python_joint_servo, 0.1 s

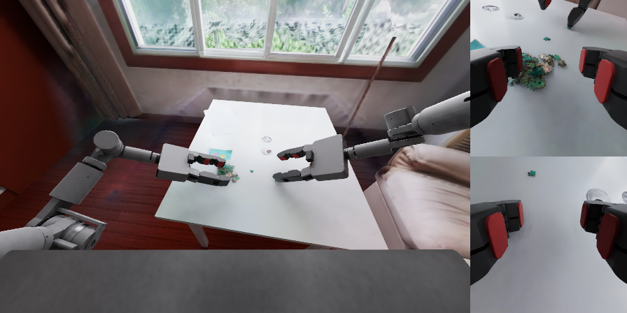R joints 16 69 87 67 -118 -52 36, 628 -222 36, 33 65 -69, 94 -30 17, 106. L joints -118 -79 111 -79 -77 73 57, 598 50 45, 11 -89 -45, -98 -18 11, 106. Torso joints 474. Base. Camera 139 -1 665, 67 0 -75, 0 -100 0
right.servo_j([0.271, 1.211, 1.513, 1.174, -2.064, -0.914, 0.626])
right.gripper.move(0.106)
left.servo_j([-2.063, -1.381, 1.942, -1.373, -1.338, 1.273, 0.995])
left.gripper.move(0.106)
torso.move(0.474)
base.move(0.000, 0.000, 0.000)

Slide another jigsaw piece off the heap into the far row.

right.servo_j([0.271, 1.191, 1.504, 1.168, -2.074, -0.931, 0.620])
left.servo_j([-2.074, -1.380, 1.954, -1.368, -1.327, 1.279, 0.949])
